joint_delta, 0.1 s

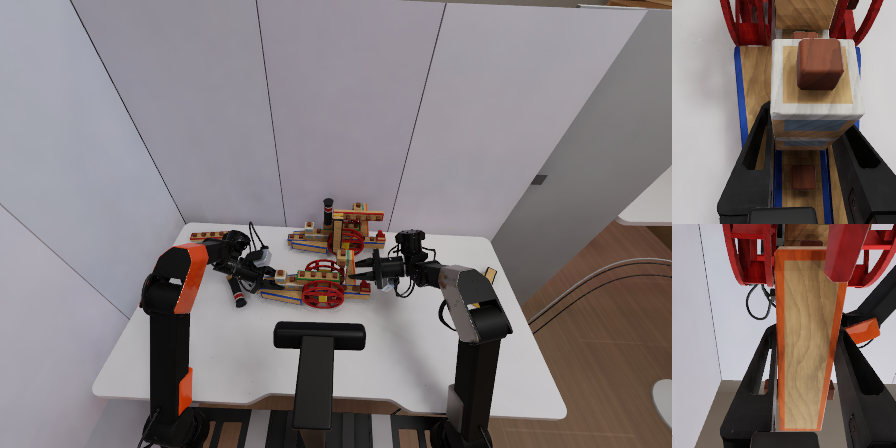R joints 14 115 -69 -9 70 140, 362 -71 141, 0 97 -23, -100 0 -3, 31. L joints -8 122 -81 35 -60 76, 361 138 63, -2 -87 -50, -100 1 2, 31. Camera -100 -13 808, 70 -1 -72, 3 -100 4

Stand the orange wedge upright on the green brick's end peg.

R500506496502499496469 L500500500500500500469
